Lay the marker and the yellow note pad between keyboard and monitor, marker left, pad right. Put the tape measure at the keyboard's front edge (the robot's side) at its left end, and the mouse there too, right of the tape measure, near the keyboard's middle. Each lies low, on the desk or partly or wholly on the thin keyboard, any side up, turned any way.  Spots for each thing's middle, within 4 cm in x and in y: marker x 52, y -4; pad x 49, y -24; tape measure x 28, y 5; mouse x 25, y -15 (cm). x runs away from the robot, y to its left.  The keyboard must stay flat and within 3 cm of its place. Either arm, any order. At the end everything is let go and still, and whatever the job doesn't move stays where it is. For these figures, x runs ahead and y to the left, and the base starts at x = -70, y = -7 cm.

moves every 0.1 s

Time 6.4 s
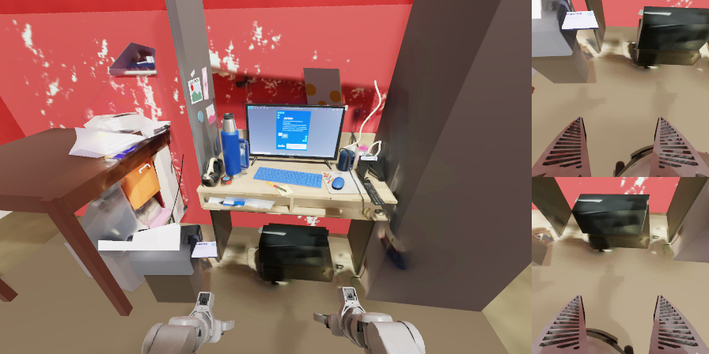C532 R558715348496586550600505500119e551610231 L452719345501588547600500497119e438610231 E500533

R498495506501499500500e503501502 B500500498 E498499
R493483524504496501500e511503510
R485464547507491503500e522504520
R480446565510486503500e533504532
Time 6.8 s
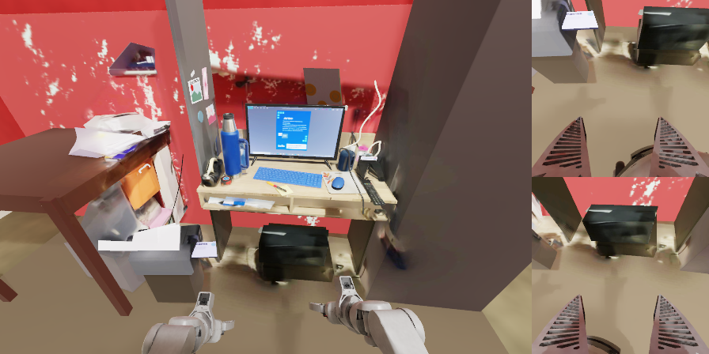C532 R553707359489583554599508509119e557611236 L452719345501588547600500497119e438610231 E500533

R476431573512482502500e542502540
R475422571512480501500e550497547
R478419561511479500500e556489551
R486420549508478498500e560481553
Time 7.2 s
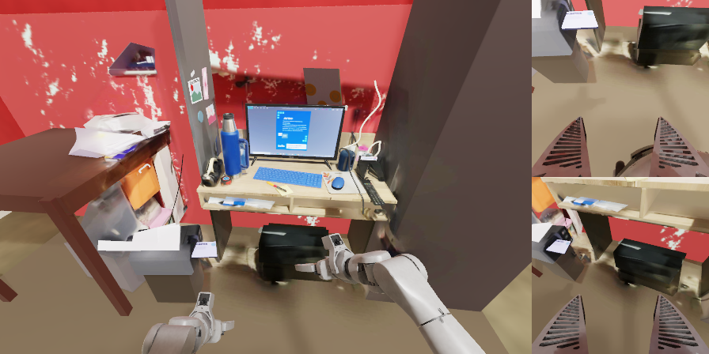C532 R540679383469575559592508538119e577609252 L452719345501588547600500497119e438610231 E500533

R496426534505479495500e560472552
R506433521503481494500e559464547
R517442510501484493500e556458539
R526451502499487492500e551456531
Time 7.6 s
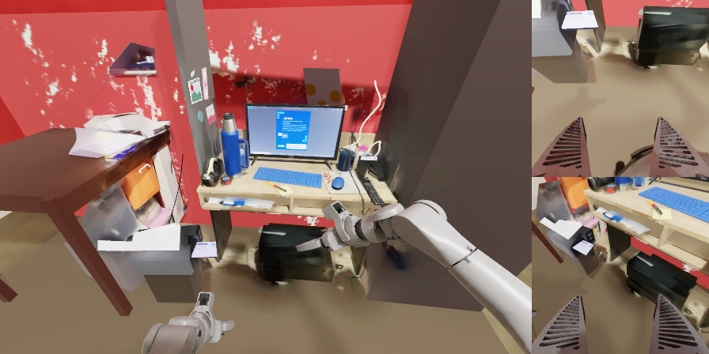C532 R540656387459576550579503561119e598596269 L452719345501588547600500497119e438610231 E500533

R530459497498491493500e543457523
R530466495497494494500e534462516
R526475495497496495500e525469510
R517483498499498497500e515481505
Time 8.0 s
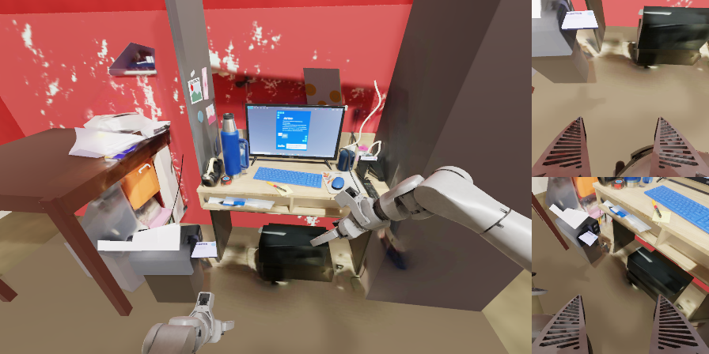C532 R550645384460581543574500567119e611583275 L452719345501588547600500497119e438610231 E500533

R508491500e507492501
R501498499
R498499498
R498499499
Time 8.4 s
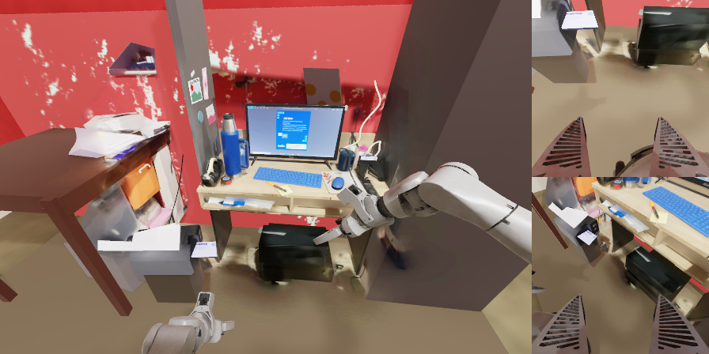C532 R551644384461581543574499568119e612581275 L452719345501588547600500497119e438610231 E500533

R498499499
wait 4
B505501500
B510501501
B515502501
B519503502
B521504502
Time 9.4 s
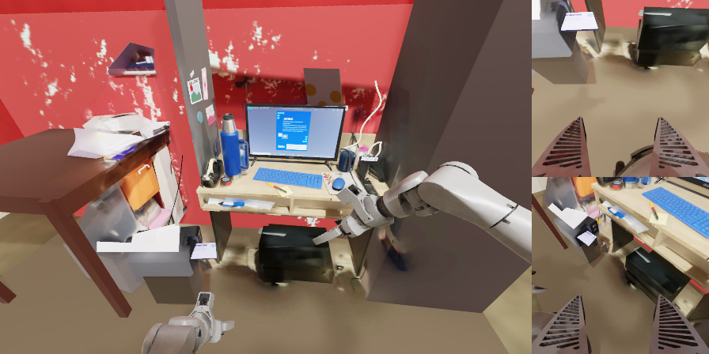C532 R552641386460581542573500569119e615578278 L454716346501588547600500498119e441608232 E500533

B521504502
B522505502
B522505502
B522505502
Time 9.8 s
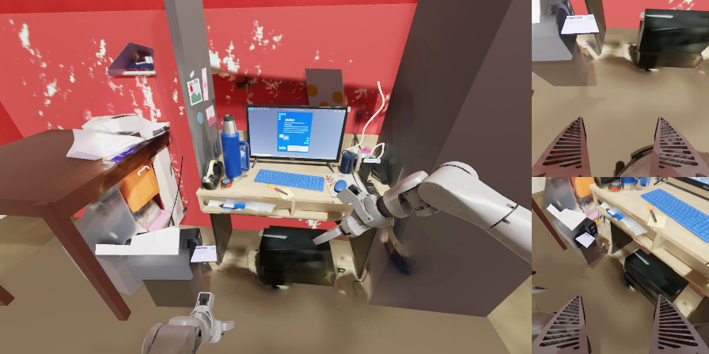C532 R547645387461581543574500567119e608582278 L448720348501588547600500496119e433612234 E500533

B522505502
B522505502
B522505502
B522505502
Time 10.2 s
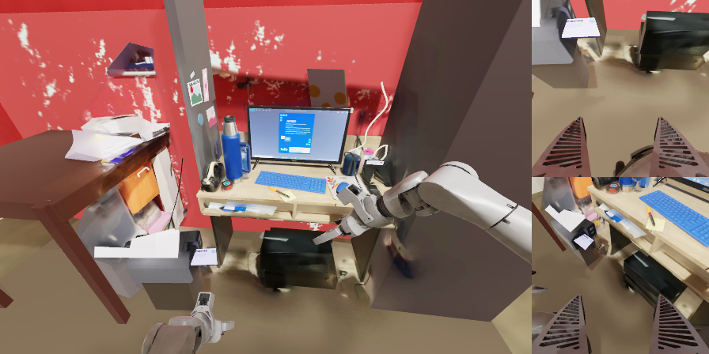C533 R552644381461581543573500568119e614582272 L454720341501588547600500497119e440611227 E500533

B522505502
B522505502
B522505502
B521505502
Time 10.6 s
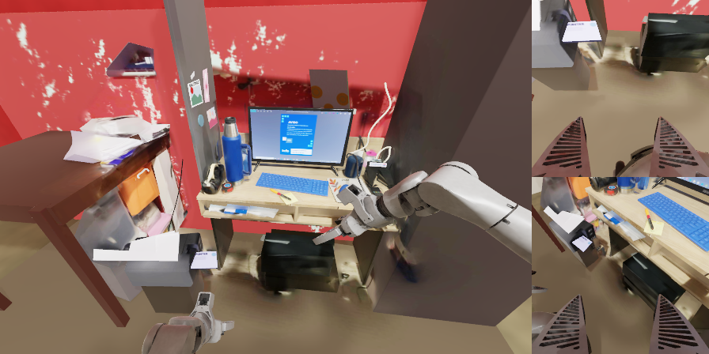C531 R552640390461581543574500567119e613577280 L453716352502588547600500496119e438607238 E500533

B521505502
B521505502
B522505502
B522505502
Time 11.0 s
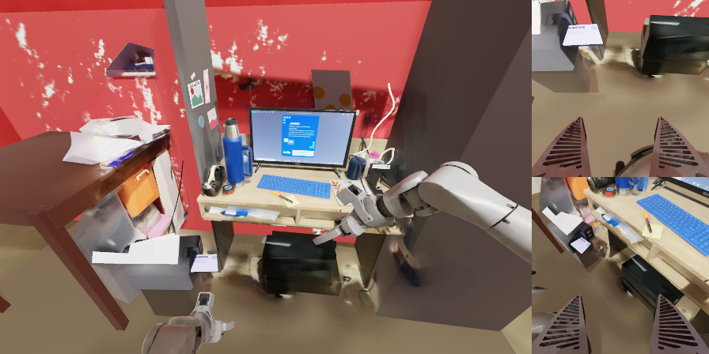C532 R551642386461581543574500568119e613579277 L453717347501588547600500497119e439609233 E500533

B522505502
B522505502
B522505502
B522505503
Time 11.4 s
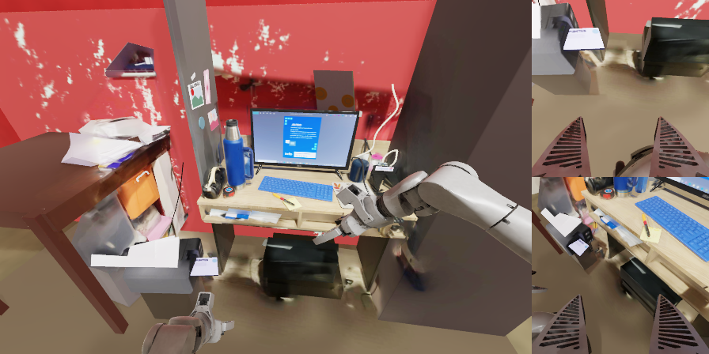C531 R552642384461581543573500568119e614579276 L453717345501588547600500497119e440609231 E500533

B522505503
B522505502
B522505502
B522505502
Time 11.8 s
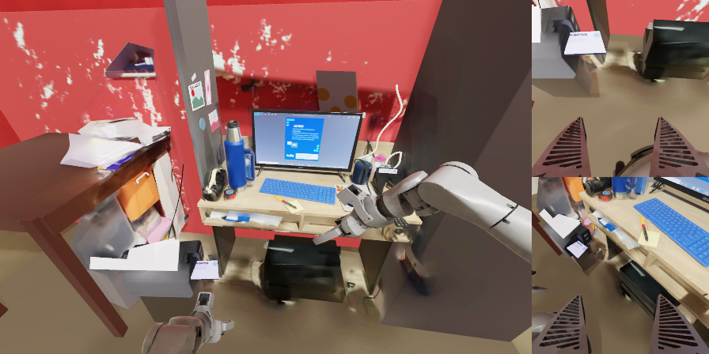C532 R549643384461581543574500568119e611580275 L451719345501588547600500497119e437610231 E500533

B522505502
B522505502
B522505502
B522505502
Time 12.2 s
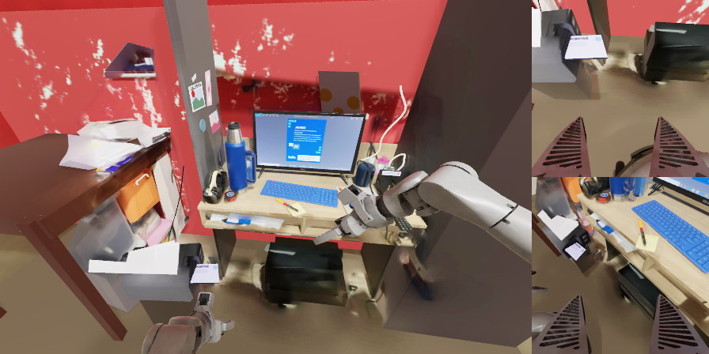C532 R552641383460581542573500569119e615578276 L454717343501588547600500498119e442608229 E500533

B522505502
B522505502
B522505502
B522505502
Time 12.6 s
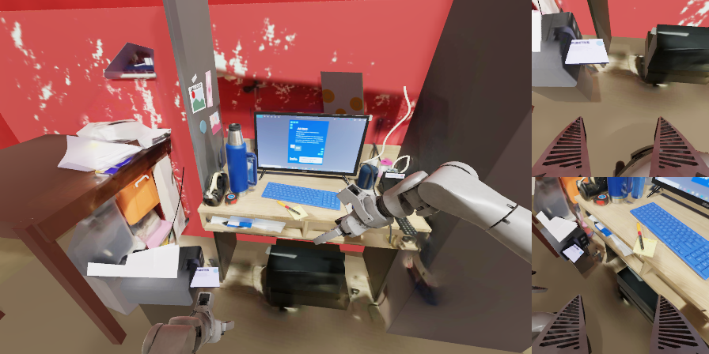C533 R546643384461581543574500567119e607580275 L448718346502588547600500496119e433610232 E500533

B522505503
B522505503
B522505502
B521505502
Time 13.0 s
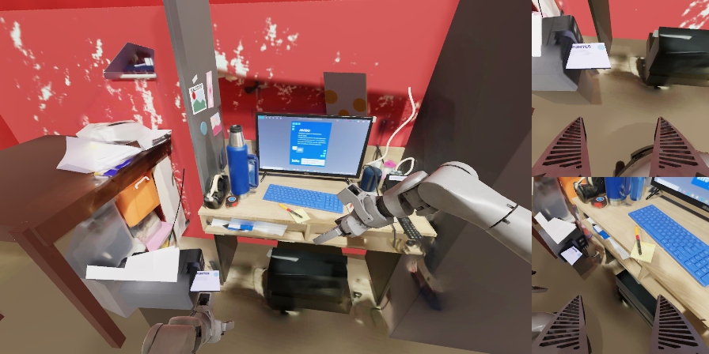C532 R549641385461581543574500567119e609578276 L450717346502588547600500496119e435608232 E500533

B521505502
B521505502
B522505502
B522505502
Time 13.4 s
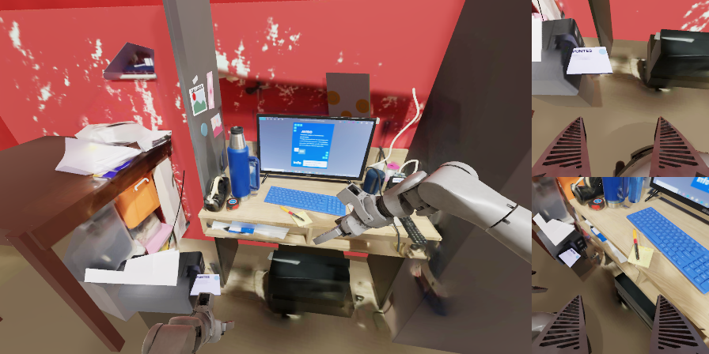C532 R549642381461581543574500567119e610579272 L451717343501588547600500496119e436609229 E500533

B522505502
B522505502
B522505502
B522505502
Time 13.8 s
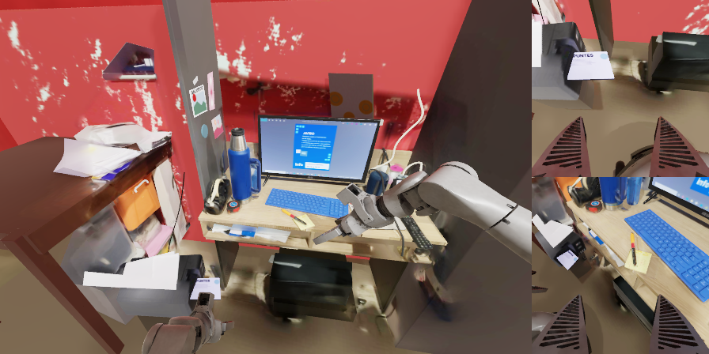C533 R549648381461581543574500568119e611585272 L451723342501588547600500497119e436615228 E500533

B522505502
B522505502
B522505502
B522505502
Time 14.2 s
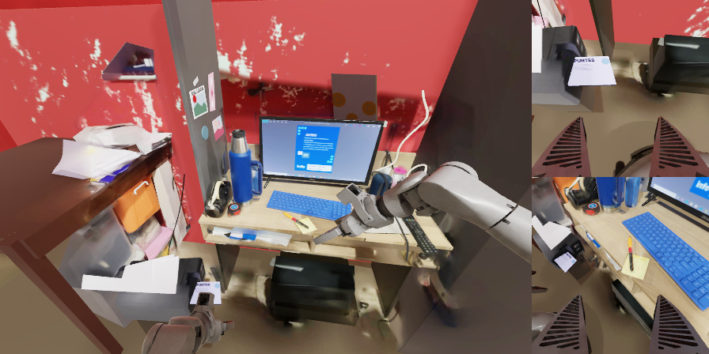C532 R552642385461581543574500568119e614579276 L454717346501588547600500497119e439609232 E500533

B522505502
B522505502
B522505503
B522505502
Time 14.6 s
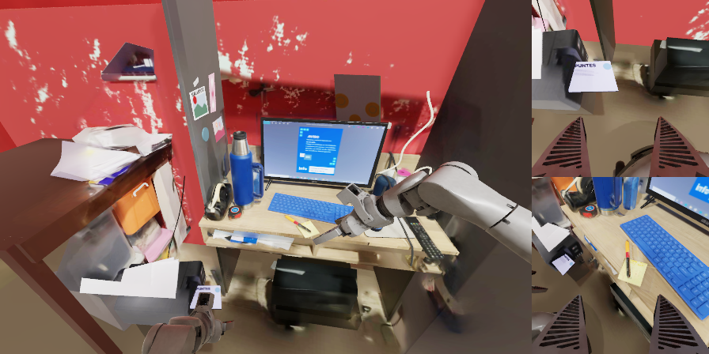C532 R552644381461581543574500567119e613581272 L454719343501588547600500496119e439610229 E500533

B522505502
B522505502
B522505502
B522505502
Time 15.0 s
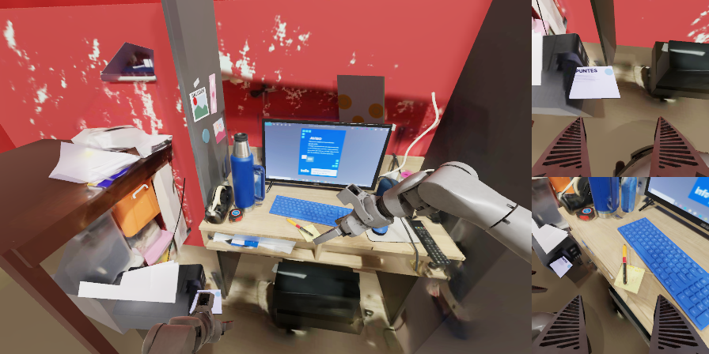C531 R549639386461581544574500567119e609577276 L450715348502588547600500495119e434606234 E500533

B522505502
B522505502
B522505503
B522505503
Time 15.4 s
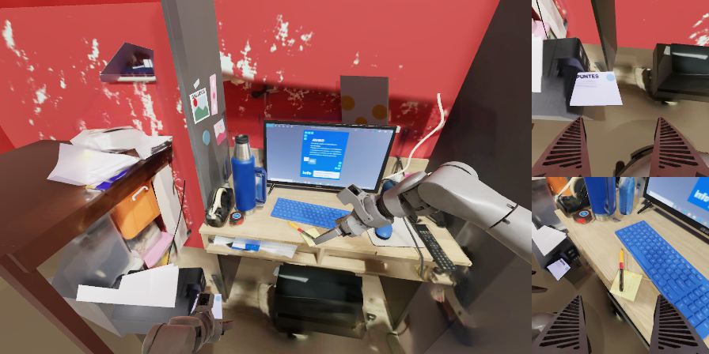C532 R553647385461581543573500568119e615584276 L454722345501588547600500497119e441614231 E500533

B522505502
B522505502
B522505502
B522505502
